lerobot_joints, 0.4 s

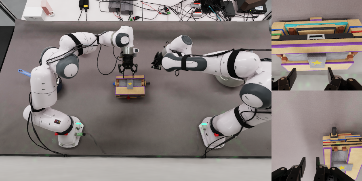R joints 28 5 16 -132 31 154 112, 409 -85 203, 7 43 -90, -100 7 -4, 26. L joints -19 41 -25 -88 -13 91 -39, 344 96 139, -72 -1 -70, 1 -100 1, 68. Camera -154 26 1214, 34 1 -94, 1 -100 -1
{"right_j1.pos": 28.3, "right_j2.pos": 4.5, "right_j3.pos": 15.9, "right_j4.pos": -132.1, "right_j5.pos": 31.2, "right_j6.pos": 153.7, "right_j7.pos": 112.0, "right_grip.pos": 29, "left_j1.pos": -18.5, "left_j2.pos": 41.3, "left_j3.pos": -25.1, "left_j4.pos": -87.8, "left_j5.pos": -13.2, "left_j6.pos": 91.3, "left_j7.pos": -38.6, "left_grip.pos": 77}

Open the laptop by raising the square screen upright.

{"right_j1.pos": 24.7, "right_j2.pos": -3.1, "right_j3.pos": 12.8, "right_j4.pos": -137.5, "right_j5.pos": 34.5, "right_j6.pos": 150.5, "right_j7.pos": 106.3, "right_grip.pos": 53, "left_j1.pos": -19.7, "left_j2.pos": 41.9, "left_j3.pos": -24.9, "left_j4.pos": -87.1, "left_j5.pos": -13.5, "left_j6.pos": 92.1, "left_j7.pos": -40.6, "left_grip.pos": 76}
